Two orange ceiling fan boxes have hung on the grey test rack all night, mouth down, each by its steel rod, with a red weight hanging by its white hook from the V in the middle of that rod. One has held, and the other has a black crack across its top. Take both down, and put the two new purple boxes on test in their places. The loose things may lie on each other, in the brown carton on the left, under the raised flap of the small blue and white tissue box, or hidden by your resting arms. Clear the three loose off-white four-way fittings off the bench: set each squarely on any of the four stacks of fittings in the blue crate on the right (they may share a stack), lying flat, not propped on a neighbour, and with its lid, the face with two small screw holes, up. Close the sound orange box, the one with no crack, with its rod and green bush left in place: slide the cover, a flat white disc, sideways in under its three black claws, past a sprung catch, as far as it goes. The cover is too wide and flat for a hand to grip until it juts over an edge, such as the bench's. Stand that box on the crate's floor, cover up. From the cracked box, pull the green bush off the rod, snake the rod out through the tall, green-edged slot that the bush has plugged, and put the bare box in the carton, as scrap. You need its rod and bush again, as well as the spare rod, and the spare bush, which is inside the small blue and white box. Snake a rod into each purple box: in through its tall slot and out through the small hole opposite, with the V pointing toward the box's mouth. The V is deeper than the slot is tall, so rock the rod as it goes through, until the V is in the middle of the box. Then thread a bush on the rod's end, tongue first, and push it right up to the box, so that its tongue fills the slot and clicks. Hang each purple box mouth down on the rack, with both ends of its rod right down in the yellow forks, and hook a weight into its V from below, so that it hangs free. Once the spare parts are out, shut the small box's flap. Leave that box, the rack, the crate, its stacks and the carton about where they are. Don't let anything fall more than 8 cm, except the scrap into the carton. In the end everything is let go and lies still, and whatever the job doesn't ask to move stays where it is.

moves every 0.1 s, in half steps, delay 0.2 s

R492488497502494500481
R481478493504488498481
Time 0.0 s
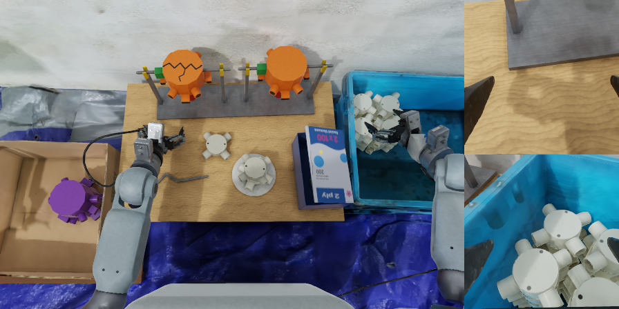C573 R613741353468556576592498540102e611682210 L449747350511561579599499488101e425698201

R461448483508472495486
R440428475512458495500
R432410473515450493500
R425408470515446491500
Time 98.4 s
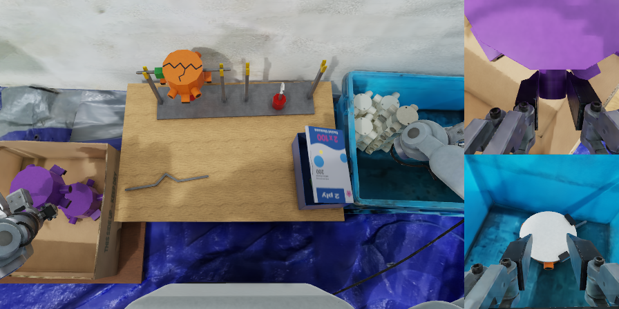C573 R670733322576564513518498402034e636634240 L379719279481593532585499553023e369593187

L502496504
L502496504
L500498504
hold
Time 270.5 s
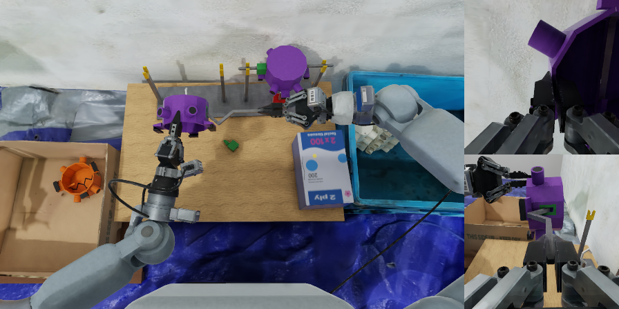C573 R514681331402516506503487599007e630635254 L469677329518486597518598510003e381669207

R492496523500492498494
R492496521500494498494
R495498512
R499498508
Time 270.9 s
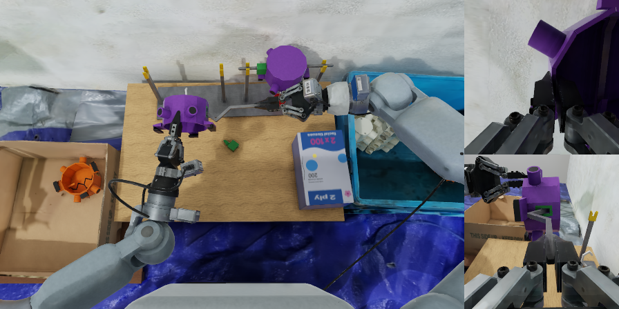C573 R512681334401517500498487599007e627636259 L469677329518486597518598510003e381669207

R502498506
R502498504
R502498504
R502498504
R502498504
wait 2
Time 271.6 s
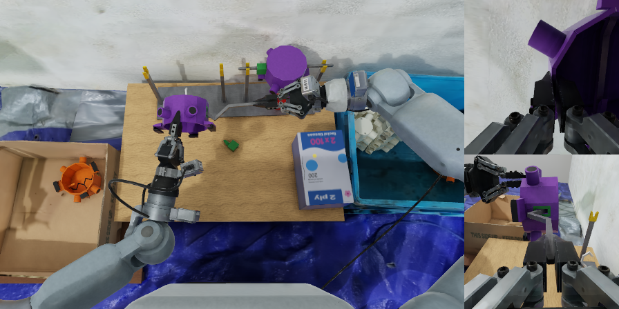C573 R512681335402517499497487599007e626636261 L469677329518486597518598510003e381669207

hold
R495498508498496500494
R491498517498492500494
R486498521498490500494
R486500521500492500494
R484500521500492498494
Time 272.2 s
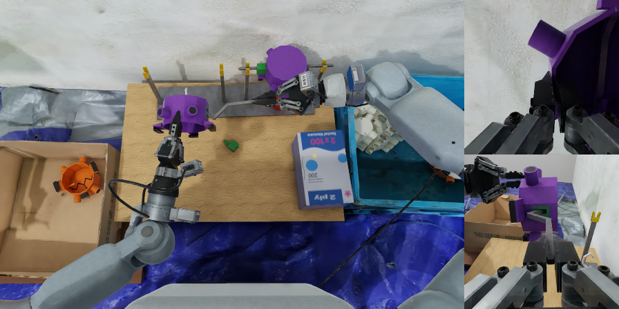C573 R511681337402518496494488599007e624637264 L469677329518486597518598510003e381669207

R483498519498490498494
R483498519498490500494
R485500517498492500494
R487502513
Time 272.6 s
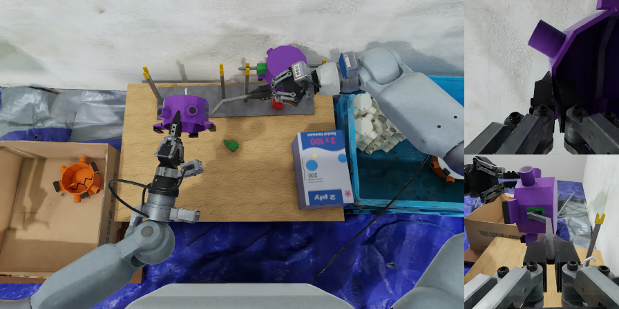C573 R508681340402519489487489599007e618638271 L469677329518486597518598510003e381669207

R487500509500498500494
R490500501
R492500497
R493502493500504500494
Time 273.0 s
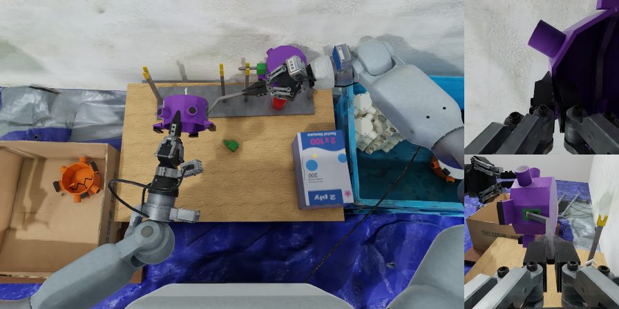C573 R506681342403519485483490598007e613639275 L469677330518486597518598510003e381669207

R493502489500508500494
R493504483502510502494
R490506479502512502494
R488506477500512502494
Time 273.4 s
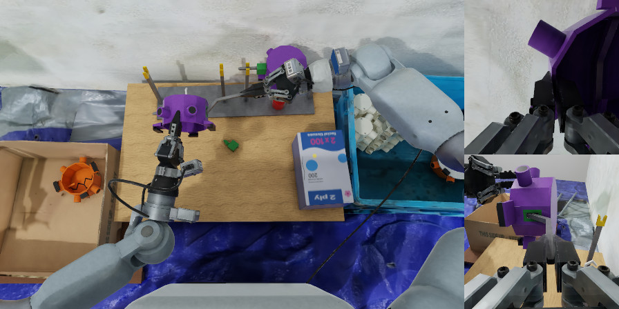C573 R504681341403519488486489598007e615638273 L469677330518486597518598511003e381669207

R488506477500512502494
R486506477500512504494
R488506479500512504494
R486504479502510502494
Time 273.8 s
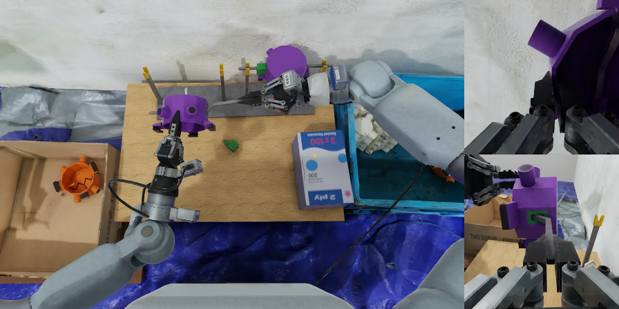C573 R502682338402518495493488599007e620638268 L469677330518486597518598511003e381669207

R486504479502510502494
R486504481500510502494
R487504483500510502494
R483504491
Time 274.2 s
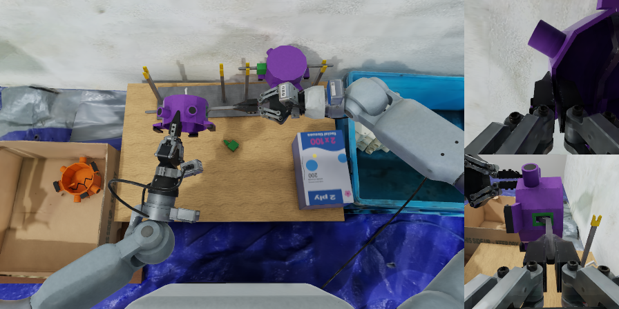C573 R500683334402517504502486599007e624638263 L469677330518486597518598511003e381669207

R482502499498500502494
R480502506498496500494
R483504507
R484502505500496500494
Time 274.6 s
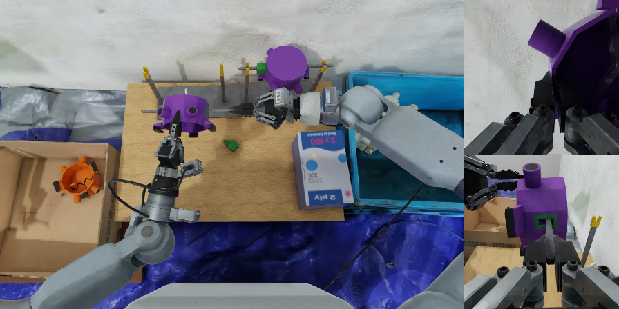C573 R497684332402516507505486599007e625638261 L469677329518486597518598510003e381669207

R484502505
R490500503
R496500500
hold
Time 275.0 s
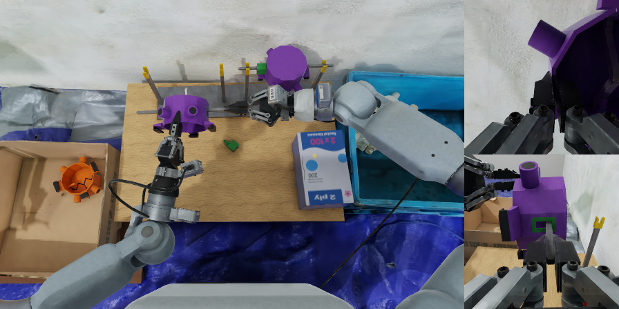C573 R494684334402517504502487599007e622639265 L469677329518486597518598510003e381669207

hold
R498500500500500500520
R498500500500500500520
R498500500500500500516
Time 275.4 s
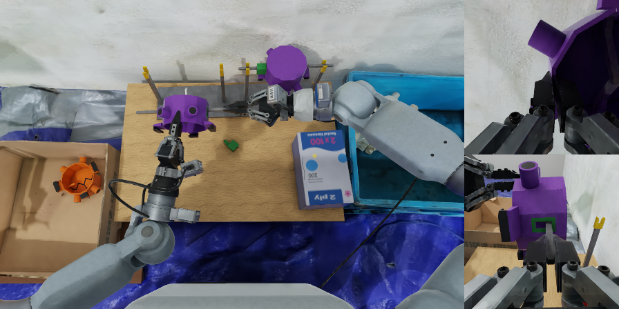C573 R494685334402517504502487599007e622639265 L469677329518486597518598510003e381669207

R498502498500500500505
hold
hold
hold
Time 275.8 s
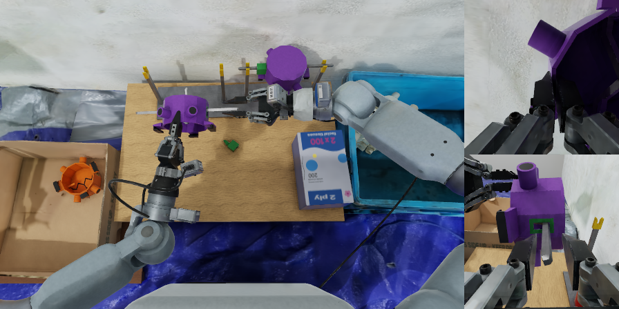C573 R493684334402517505503486599026e622639265 L469677329518486597518598510003e381669207

R508500497
R518498497
R542494497
R558490497
R556518498496510494520
R546546496493518487520
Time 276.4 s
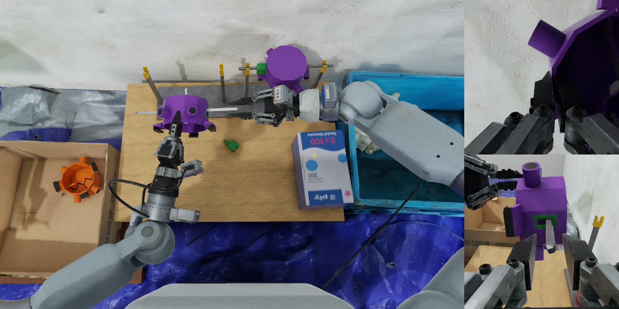C573 R499684333401517504502487599026e624638262 L469677329518486597518598510003e381669207

R524592480486528479514
R508620473482538473500
R499634462478538474500e515526457
R499630460480536474500e505536467
